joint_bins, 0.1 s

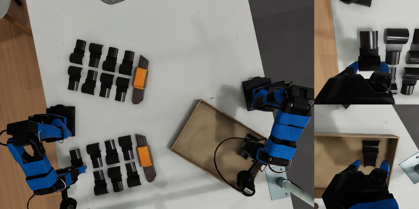R joints -68 -10 30 70 74, -164 -258 51, 0 0 -100, -61 -79 0, 49. L joints 79 -15 40 65 94, -154 291 41, -1 0 -100, 8 -100 0, 41. Camera 1 4 710, 2 0 -100, -14 -99 -1

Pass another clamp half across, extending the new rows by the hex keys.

128 134 135 115 127 111 128 133 130 120 128 39
